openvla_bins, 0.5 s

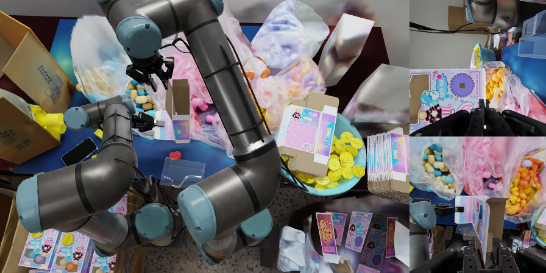R -130 -149 840, 20 50 84, 98 -15 -14, 30. L -164 -47 1085, 98 7 16, -17 37 91, 2. Camera 1209, 0 -38 -93

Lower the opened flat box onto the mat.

127 127 128 129 131 131 87 128 128 128 128 128 128 1
